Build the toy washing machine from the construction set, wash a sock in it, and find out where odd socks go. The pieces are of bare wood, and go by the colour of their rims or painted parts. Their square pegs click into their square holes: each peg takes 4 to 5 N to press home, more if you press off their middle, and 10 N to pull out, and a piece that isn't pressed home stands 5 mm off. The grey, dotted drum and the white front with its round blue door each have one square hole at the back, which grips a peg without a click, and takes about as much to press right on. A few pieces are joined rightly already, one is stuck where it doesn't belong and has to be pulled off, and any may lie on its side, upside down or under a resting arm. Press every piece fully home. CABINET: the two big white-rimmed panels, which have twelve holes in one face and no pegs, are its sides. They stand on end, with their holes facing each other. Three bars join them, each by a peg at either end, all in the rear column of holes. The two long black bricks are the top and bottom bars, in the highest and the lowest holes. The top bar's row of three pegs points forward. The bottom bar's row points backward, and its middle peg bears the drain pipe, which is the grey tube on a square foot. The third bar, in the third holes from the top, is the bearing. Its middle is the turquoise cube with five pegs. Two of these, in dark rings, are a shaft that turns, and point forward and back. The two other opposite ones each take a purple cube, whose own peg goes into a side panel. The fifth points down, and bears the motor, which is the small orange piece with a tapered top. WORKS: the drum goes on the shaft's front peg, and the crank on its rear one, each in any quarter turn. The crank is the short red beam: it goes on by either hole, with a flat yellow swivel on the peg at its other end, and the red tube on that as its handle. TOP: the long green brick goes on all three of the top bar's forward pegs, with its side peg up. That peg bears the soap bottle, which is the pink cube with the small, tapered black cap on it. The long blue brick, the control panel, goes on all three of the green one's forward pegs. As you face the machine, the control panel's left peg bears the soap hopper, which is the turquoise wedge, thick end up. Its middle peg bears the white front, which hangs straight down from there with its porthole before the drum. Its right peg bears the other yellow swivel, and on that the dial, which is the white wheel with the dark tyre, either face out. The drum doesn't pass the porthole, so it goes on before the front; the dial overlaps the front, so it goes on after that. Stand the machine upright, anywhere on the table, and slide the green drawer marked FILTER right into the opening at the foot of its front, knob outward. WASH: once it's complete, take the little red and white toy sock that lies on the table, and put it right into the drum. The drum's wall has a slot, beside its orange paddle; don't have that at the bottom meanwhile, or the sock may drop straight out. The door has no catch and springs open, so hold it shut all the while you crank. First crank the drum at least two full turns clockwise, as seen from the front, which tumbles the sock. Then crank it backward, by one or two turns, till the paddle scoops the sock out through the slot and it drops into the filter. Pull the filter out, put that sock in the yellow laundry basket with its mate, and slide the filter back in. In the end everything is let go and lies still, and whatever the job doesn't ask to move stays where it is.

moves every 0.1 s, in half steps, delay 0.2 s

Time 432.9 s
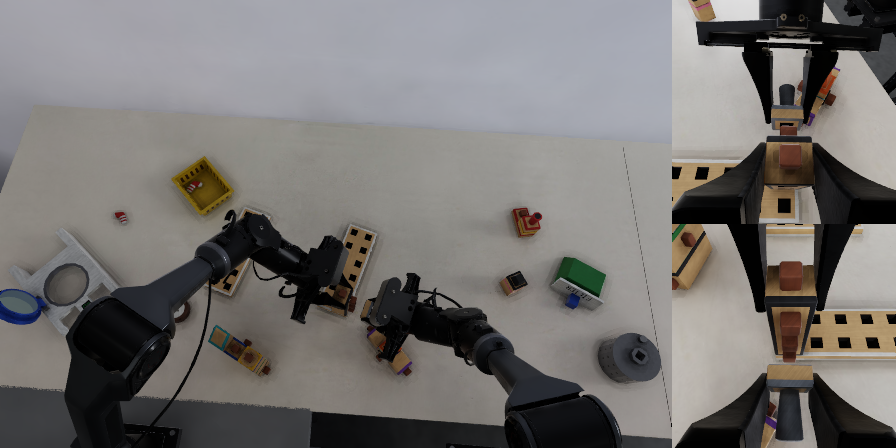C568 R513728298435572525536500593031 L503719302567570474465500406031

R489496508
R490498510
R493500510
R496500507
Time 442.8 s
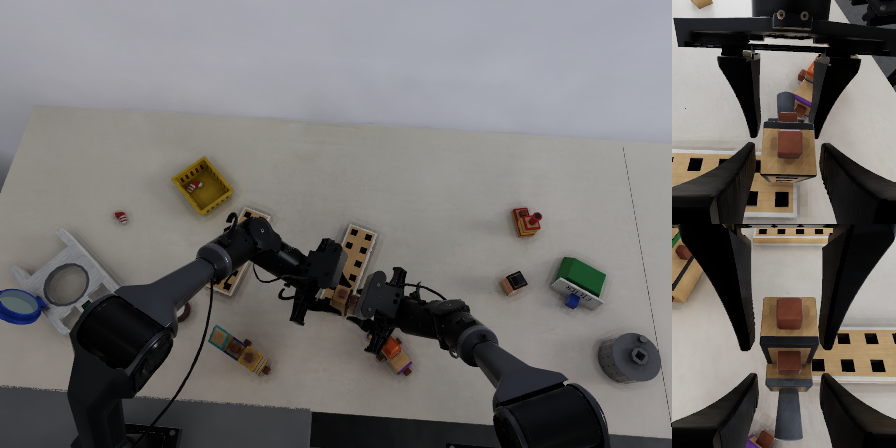C568 R507728301435572524535501593049 L502723302565572475466498406049

L508472503503500494500
L508470503503500494500
L508470503503500494500
L508472503503500494500
L508472503
L507472504
L507472504
L507472504
L508472503503500494500
L508472503503500494500
L508474503
L507476504
L507476504
L506478503
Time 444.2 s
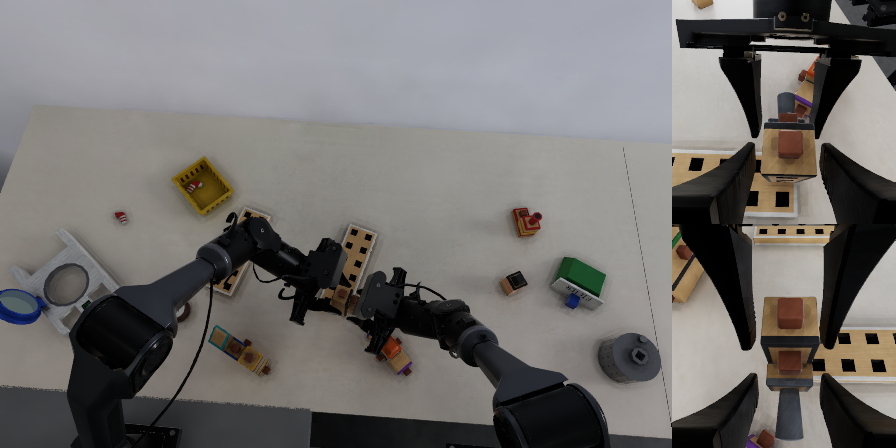C568 R507728301435572524535501594049 L502722302565572475466499406049

L506482500
L506482500
L506482500
L506484500
L506484500
L504484501
R536500488 L483462508500500497538
R570502474 L462440515500502497538
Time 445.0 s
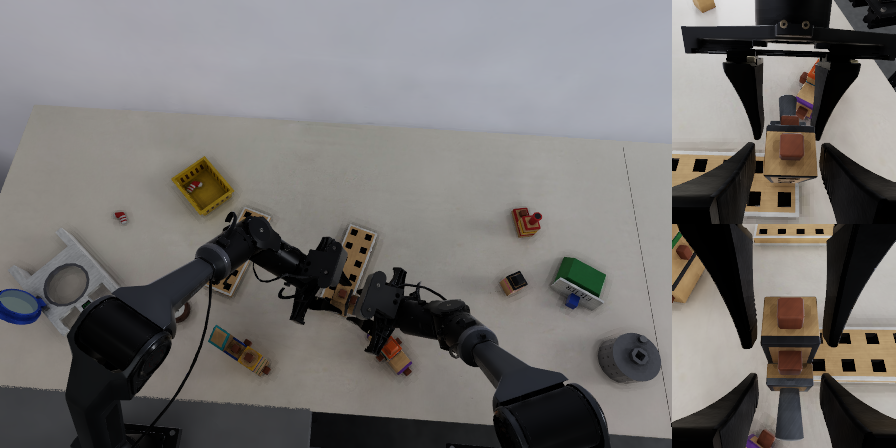C568 R507728301435572524535501594049 L502722303566571476466500406049

R572458500520502500500 L450418529500496503524
R556414532537504501500 L446408539500492508505
R544388571548524498500 L478420546497476520500
R544382591551542498500 L508436548495462527500
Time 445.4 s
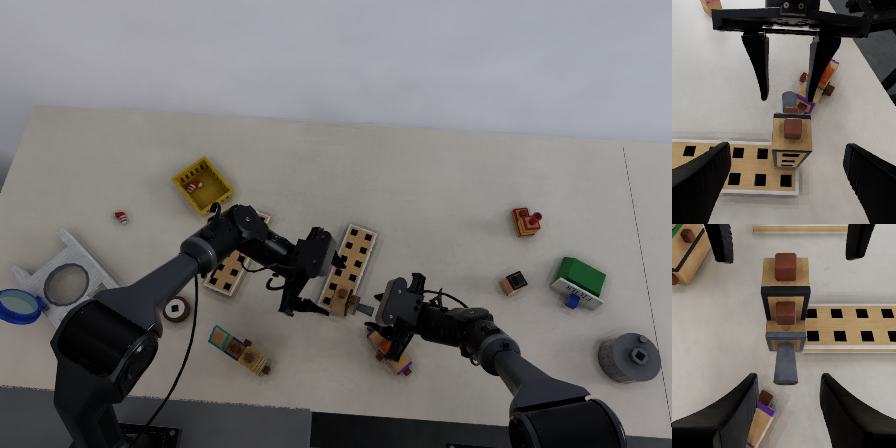C568 R517726299435571528536497593049 L497714306566572477467499406087

R562382596547560496500 L523460547491448531500
R579378590542570498500 L528478540488442534500
R592384561531576503500 L525500540487436532500
R600392537521580507500 L523520539485430534500
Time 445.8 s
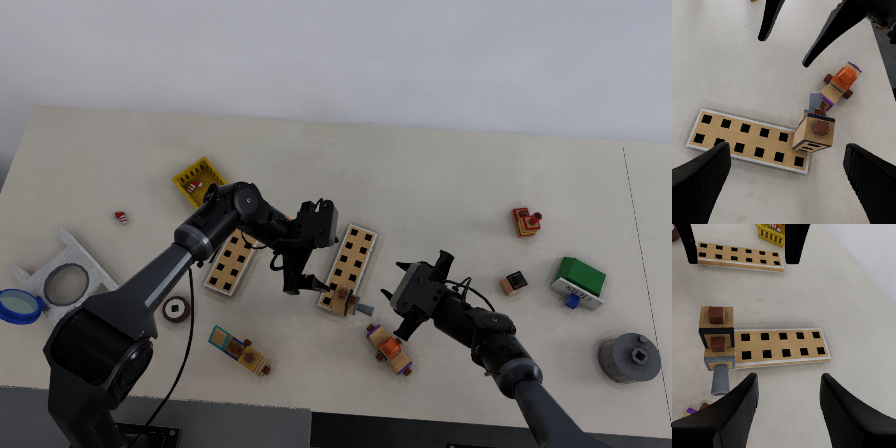C568 R525708312446561558555473579049 L496704314558581487488493401087

R598418494503580514500 L522528537485428528500
R592438463490576521500 L525530537490426524500
R567474432474564528500 L528528537495424518500
R535496435471540525500 L522516529500448511500
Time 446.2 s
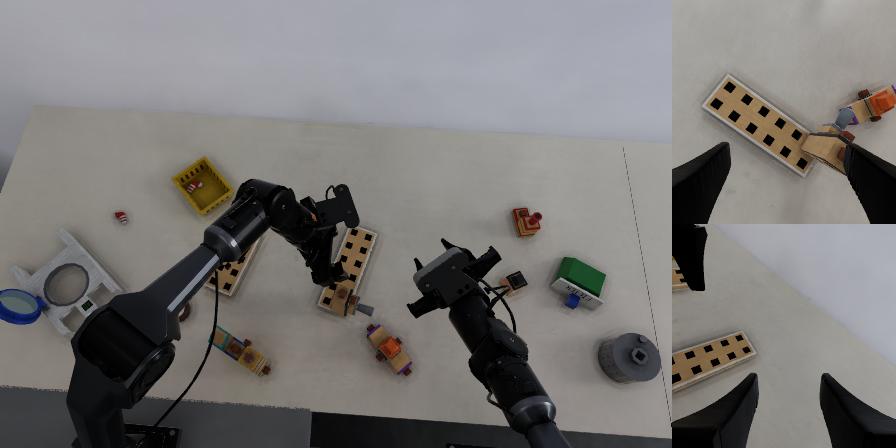C568 R541693316475552581583468546049 L500707320543590499527486405087

R511518411460528531500 L524514527501448510500
R490534404459518529500 L525526526503442509500
R479546395456512529500 L528538526501428510500
R484564415459506518500 L524560516503428511500
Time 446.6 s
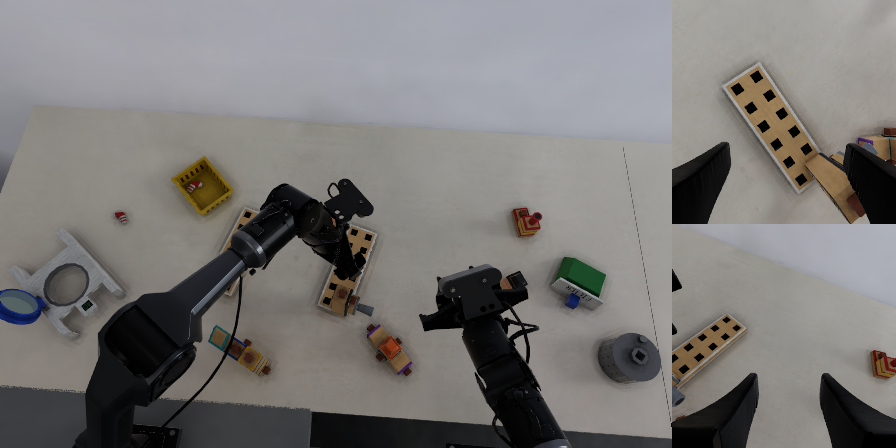C568 R548693304488564576596486526049 L503712324532594510558489419087

R495578432465502507500 L517572509501430513500
R498554460479500501500 L508576500503440511500
R497526480489500500500 L503574497503448511500
R496506493 L503544500504468507500
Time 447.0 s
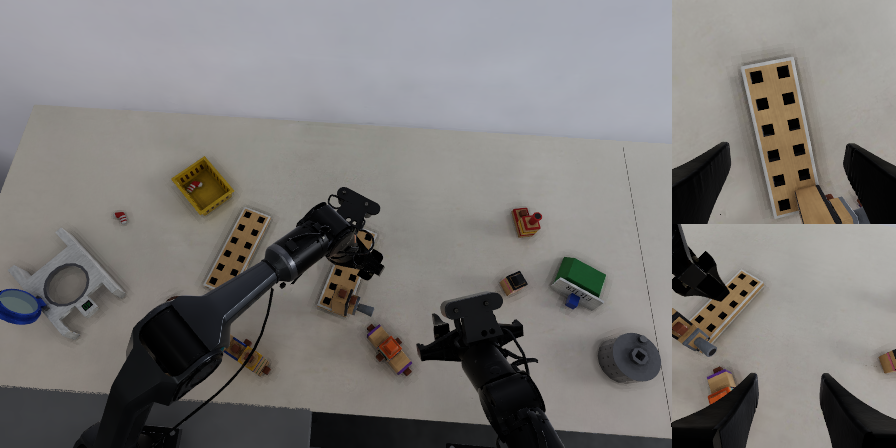C568 R547703291485577562597500523049 L506723325517597520585496448087

R496502496 L501522501504484501500
R497500497 L503504506
R496500499 L506496506
R496500499 L506494506
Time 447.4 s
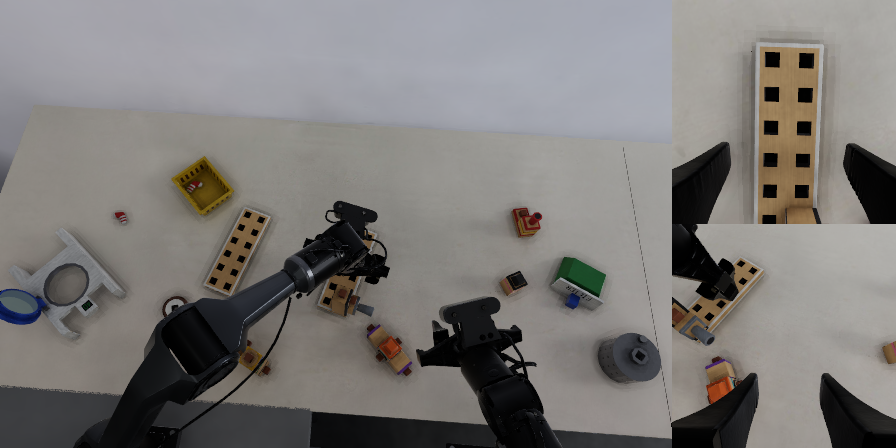C568 R547705289486578560597500524049 L505731324508597523594500465087

R496500499 L504494504
R496500499 L504494504
R496500499 L504494504
R496500499 L506492506
R496500499 L506492506
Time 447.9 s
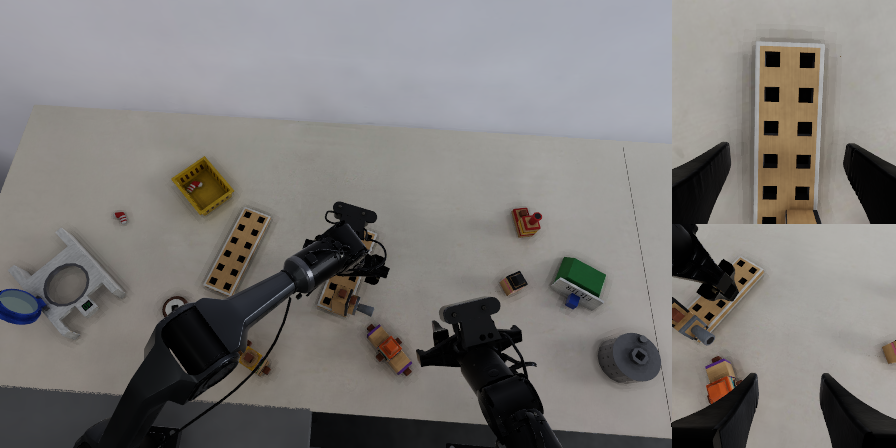C568 R547705289486579560597500524049 L505731324508597523594500465087

R496500499 L504492504
R496500499 L504492504
R497498500 L504492504
R497498500 L504492504
R497496503 L506492503
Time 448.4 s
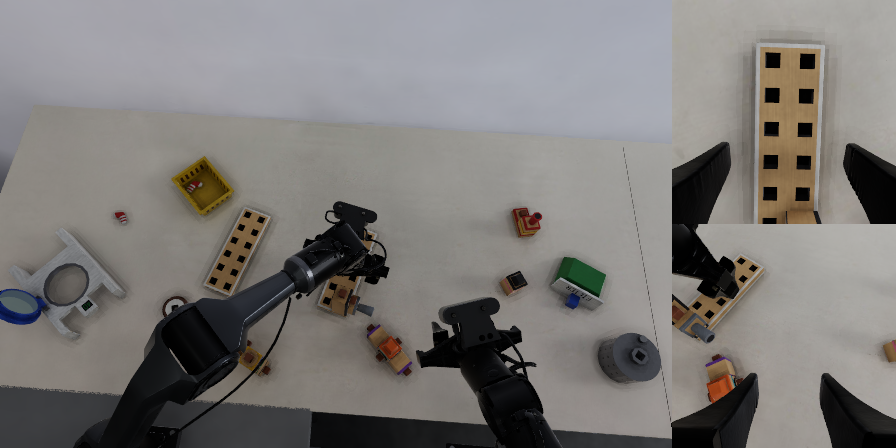C568 R547705289486579559597500524049 L505731324508597523594500465087

R497496503 L506492503
R497496503 L504492504
R497496503 L504492504
R497496503 L506492503
R497496503 L504492504
R497496503 L504492504
R497496503 L504492504
R499496501 L504492504
L506492503
L506492503
L504494501
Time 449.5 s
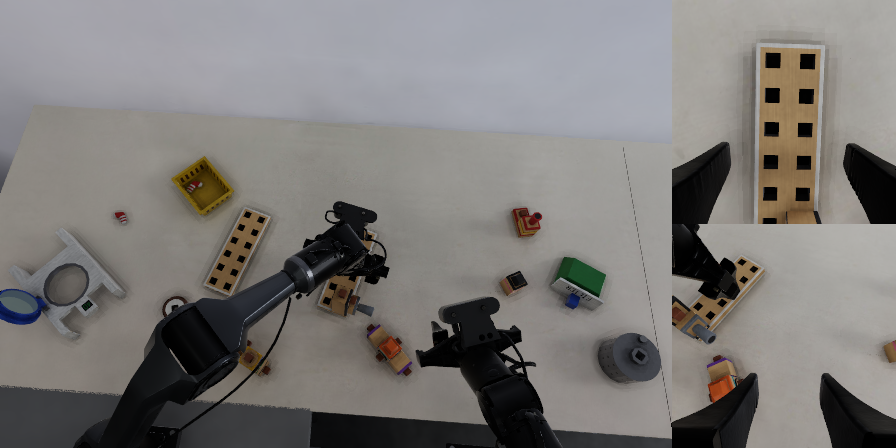C568 R547705289485579560597500524049 L505731324508597523594500465087

L504494501
L505510511
L507522518
L505524520
L504530516
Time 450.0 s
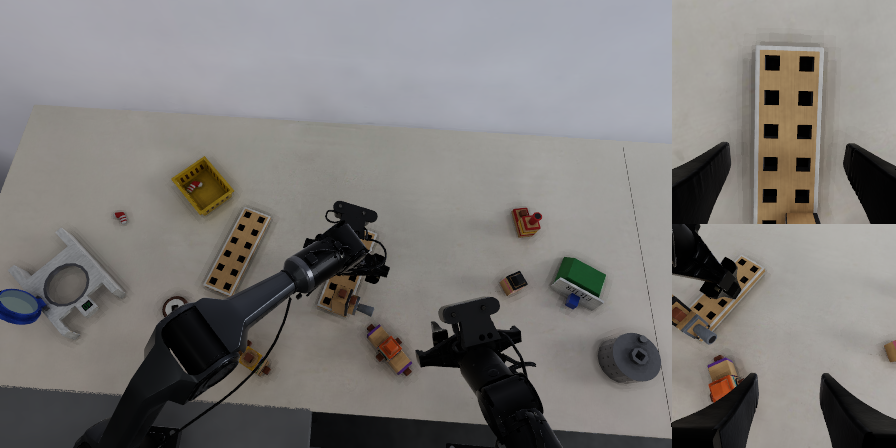C568 R546705289485579559597500523049 L506731325509597524594500465087

L501530513
L501524513
L501520513
L501520513
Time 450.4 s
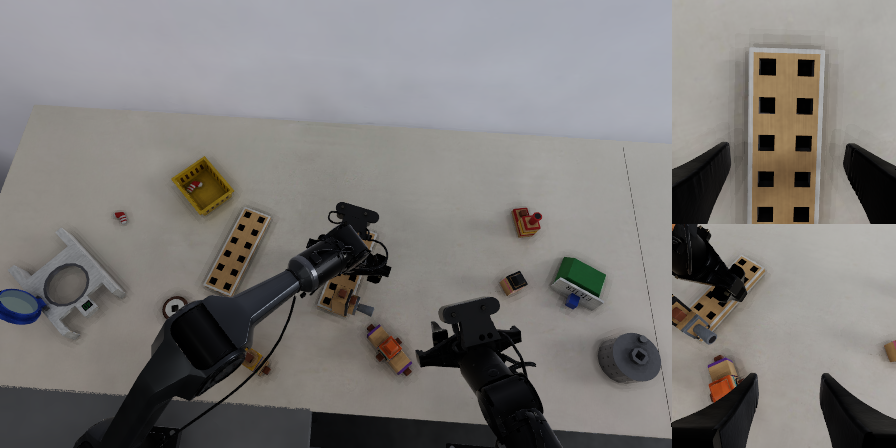C568 R546705289485579559597501523049 L507735326509597524594500465087

L501520513
L501518510
L501518510
L501516510
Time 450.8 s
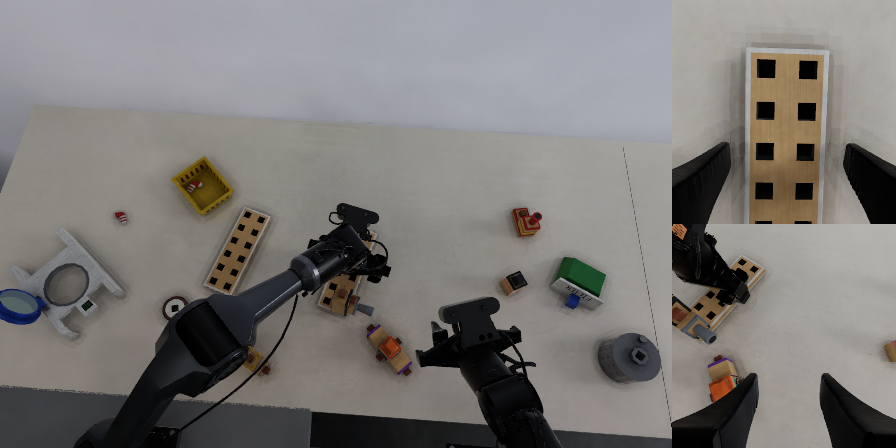C568 R546705289485579559597501523049 L507738327509597524594500465087

L500512508
L498506507
L498504507
L498504507
